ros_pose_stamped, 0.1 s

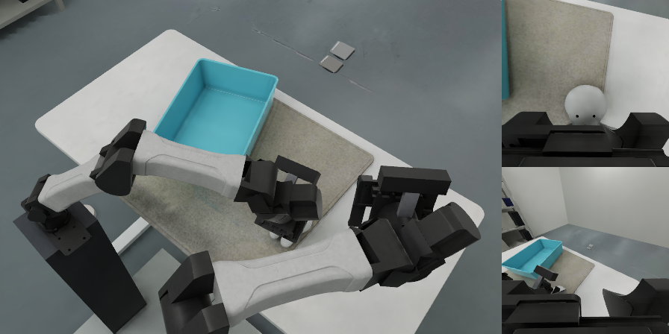R 401 -311 258, 73 61 -32, 64 -77 -1, 73. L 332 -166 36, 49 2 -87, 21 -97 9, 49. Camera -45 -425 932, 41 40 -82, 69 -72 0
right_pose: {position: {x: 0.4011, y: -0.3107, z: 0.2578}, orientation: {x: -0.765, y: -0.271, z: -0.548, w: 0.203}}
right_gripper: {position: 0.0734}
left_pose: {position: {x: 0.3315, y: -0.1661, z: 0.0356}, orientation: {x: 0.960, y: 0.112, z: 0.256, w: 0.018}}
left_gripper: {position: 0.0492}

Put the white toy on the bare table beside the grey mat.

right_pose: {position: {x: 0.4011, y: -0.3105, z: 0.2579}, orientation: {x: -0.766, y: -0.270, z: -0.547, w: 0.204}}
left_pose: {position: {x: 0.3280, y: -0.1539, z: 0.0816}, orientation: {x: 0.955, y: 0.143, z: 0.261, w: 0.010}}
left_gripper: {position: 0.0064}
